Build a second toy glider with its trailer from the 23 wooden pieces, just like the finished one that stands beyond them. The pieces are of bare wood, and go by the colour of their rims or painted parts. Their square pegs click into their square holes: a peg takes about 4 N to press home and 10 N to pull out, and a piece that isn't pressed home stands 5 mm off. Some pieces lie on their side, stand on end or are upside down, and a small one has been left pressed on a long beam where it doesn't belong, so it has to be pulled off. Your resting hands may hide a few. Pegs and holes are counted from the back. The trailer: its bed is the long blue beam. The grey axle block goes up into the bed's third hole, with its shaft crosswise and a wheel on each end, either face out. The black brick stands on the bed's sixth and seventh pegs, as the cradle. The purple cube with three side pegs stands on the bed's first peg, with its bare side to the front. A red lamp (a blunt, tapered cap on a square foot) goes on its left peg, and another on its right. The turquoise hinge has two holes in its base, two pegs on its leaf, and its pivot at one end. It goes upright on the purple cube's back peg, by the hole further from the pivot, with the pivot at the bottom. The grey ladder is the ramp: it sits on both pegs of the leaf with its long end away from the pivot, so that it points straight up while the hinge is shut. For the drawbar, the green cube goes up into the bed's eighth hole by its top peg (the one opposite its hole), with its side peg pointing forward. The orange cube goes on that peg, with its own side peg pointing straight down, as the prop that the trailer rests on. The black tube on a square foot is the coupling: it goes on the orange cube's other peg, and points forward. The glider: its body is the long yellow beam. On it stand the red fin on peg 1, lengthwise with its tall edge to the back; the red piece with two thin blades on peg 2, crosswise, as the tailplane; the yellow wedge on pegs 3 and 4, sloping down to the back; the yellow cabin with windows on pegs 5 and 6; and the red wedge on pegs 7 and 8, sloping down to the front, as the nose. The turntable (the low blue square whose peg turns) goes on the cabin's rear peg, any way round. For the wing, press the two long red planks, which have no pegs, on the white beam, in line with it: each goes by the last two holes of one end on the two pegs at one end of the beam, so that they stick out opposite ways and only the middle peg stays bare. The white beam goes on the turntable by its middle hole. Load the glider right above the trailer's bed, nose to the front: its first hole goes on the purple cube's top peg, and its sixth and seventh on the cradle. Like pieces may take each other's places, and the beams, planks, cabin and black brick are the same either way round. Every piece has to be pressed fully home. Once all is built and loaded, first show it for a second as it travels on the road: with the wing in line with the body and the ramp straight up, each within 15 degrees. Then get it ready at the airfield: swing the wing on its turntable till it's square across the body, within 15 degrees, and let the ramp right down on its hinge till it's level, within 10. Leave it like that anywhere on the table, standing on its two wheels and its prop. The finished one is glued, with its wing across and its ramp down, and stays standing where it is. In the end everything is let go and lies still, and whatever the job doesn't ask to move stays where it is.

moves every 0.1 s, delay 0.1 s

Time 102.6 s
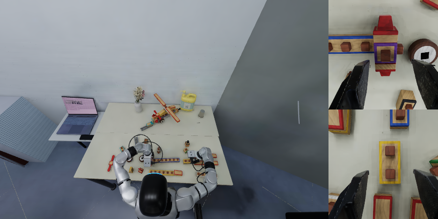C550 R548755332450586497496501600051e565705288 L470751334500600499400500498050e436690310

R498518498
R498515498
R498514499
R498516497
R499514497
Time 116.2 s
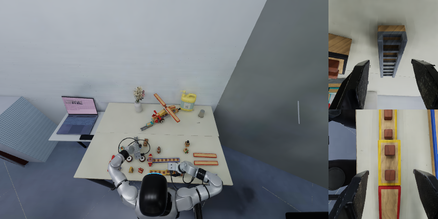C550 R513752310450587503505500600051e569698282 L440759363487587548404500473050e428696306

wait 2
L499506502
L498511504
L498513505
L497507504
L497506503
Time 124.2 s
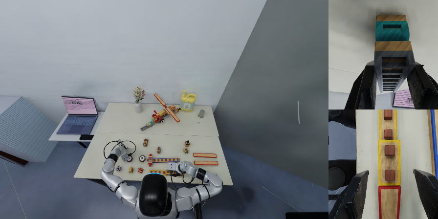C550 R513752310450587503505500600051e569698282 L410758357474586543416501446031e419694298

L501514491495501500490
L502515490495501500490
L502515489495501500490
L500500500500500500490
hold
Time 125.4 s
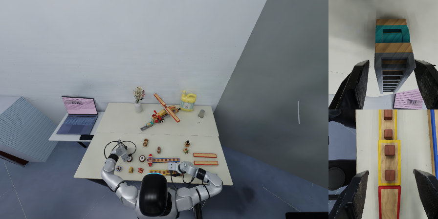C550 R513752310450587503505500600051e569698282 L410759357474587542415500447050e419695298

hold
hold
L500493498
L502486496
L504478495
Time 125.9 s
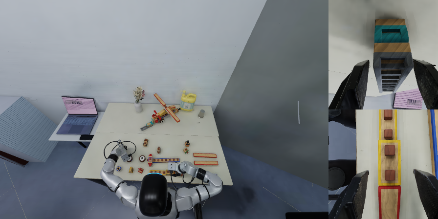C550 R513752310450587503505500600051e569698282 L409756355473586542416500446050e418693296

L508476495
L506482494501493496500
L502489492501486492500
L499493493503481490500
L497495493503479490500
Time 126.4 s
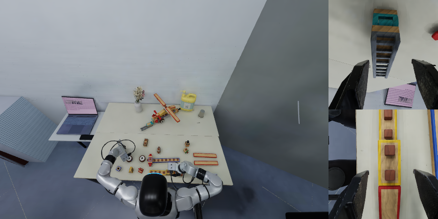C550 R513752310450587503505500600051e569698282 L409750353472588539424505435050e416690293

L497497493504479490500
L497497493504479490500
L497497493504478490500
L497497494504479489500
L497498493504479489500
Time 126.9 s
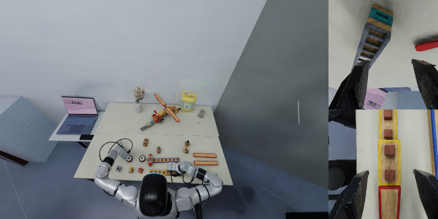C550 R513752310450587503505500600051e569698282 L406749349472590534450517415050e414690290

L496498493503478490500
L497499493503478490500
L497499493503478490500
L496499492504479490500
L496499492504479490500
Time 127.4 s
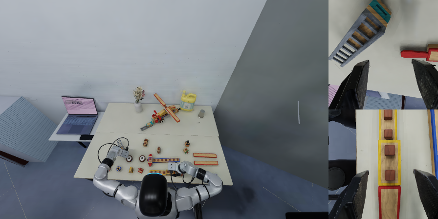C550 R513752310450587503505500600051e569698282 L403749345475592528482524405050e413690288

L496500493504479490500
L497500494504479490500
L496501493504478490500
L495501493504478490500
L496501493504478490500
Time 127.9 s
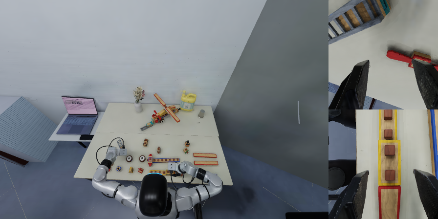C550 R513752310450587503505500600051e569698282 L401750341479595524517528405050e413690287

L495501493504479490500
L494501493504478490500
L494502493504478490500
L495502494504478490500e498506496
L494502493504478490500e498506496
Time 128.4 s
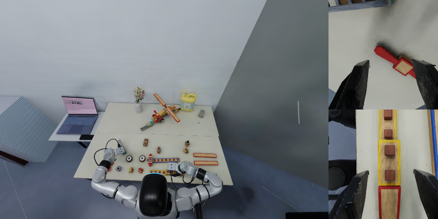C550 R513752310450587503505500600051e569698282 L398752337485597521550526417051e412690285

L495499496505479491500
L496498499505479490500
L494501495504478491500
L493503493504478491500
L496504493504479490500
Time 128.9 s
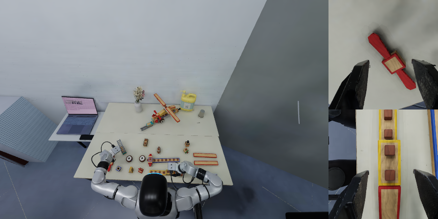C550 R513752310450587503505500600051e569698282 L396754334491597521576520439051e411692284

L494504493504478490500
L493504493504478491500
L493504493504478491500
L494504493504479491500
L494504494503481492500
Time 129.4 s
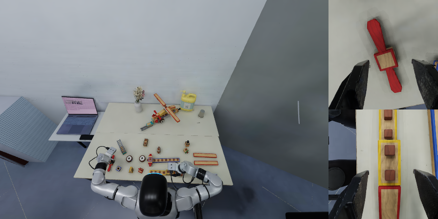C550 R513752310450587503505500600051e569698282 L393756331497597523594510467051e411693283

L496503496503485494500
L496503497502487495500
L498505497502488494500
L496505496502487494500
L497505496502490495500
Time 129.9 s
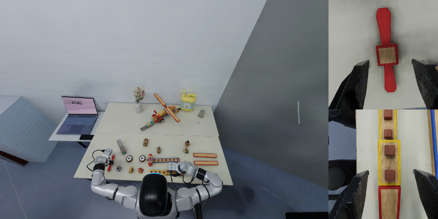C550 R513752310450587503505500600051e569698282 L391758329501597525599503487051e411694283

L499503499502494497500
hold
hold
hold
hold
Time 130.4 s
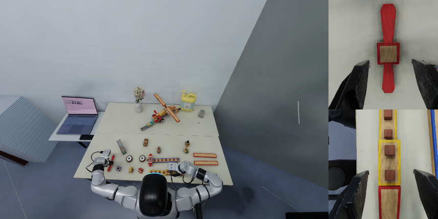C550 R513752310450587503505500600051e569698282 L391759328502596526600500492051e411695283

hold
L500506501
L500512502
L500514503
L499511503
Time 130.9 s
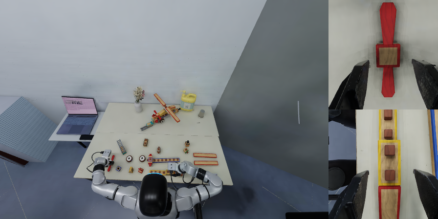C550 R513752310450587503505500600051e569698282 L391762329502596527600500492051e411696284

L498509501
L498509500
L498509500
L498507499
L498505499
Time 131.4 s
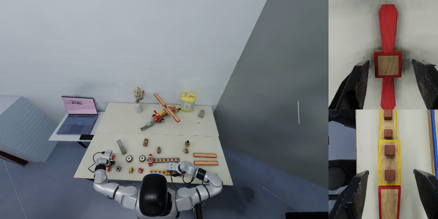C550 R513752310450587503505500600051e569698282 L391766330503596528600499493051e412699285

L498505498
L499505498
L498503498
L499501498499500501460
L499501498498500501460
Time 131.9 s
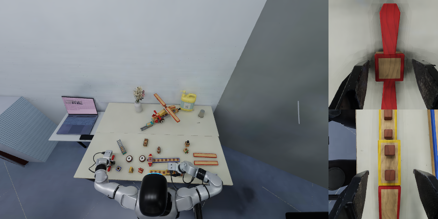C550 R513752310450587503505500600051e569698282 L391767330502596528600499493038e412700286

L499501498498501501463
L499501497499500501470
L499501498499501501470
L500500498499500500470
hold
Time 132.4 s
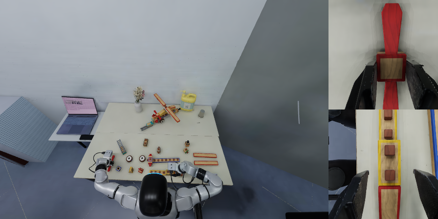C550 R513752310450587503505500600051e569698282 L391767330501596527600500493031e412700286

hold
hold
hold
L500495499
L500489499
L500478500
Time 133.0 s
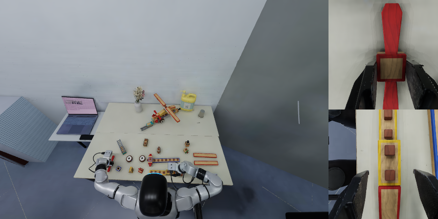C550 R513752310450587503505500600051e569698282 L391766329502597525600500493031e412698285

L499470501
L508473499501508500490
L518480497500517500490
L524485497500523500490
L526486499501524500490
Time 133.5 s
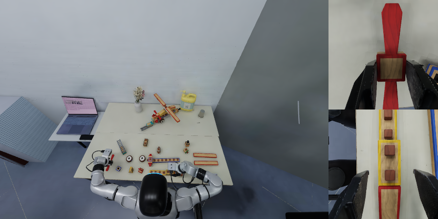C550 R513752310450587503505500600051e569698282 L396756328506597524597500475031e410692281

L526487500501524500490
L527487500502525500490
L527489500502525500490
L526489499502525500490
L527490500501525500490
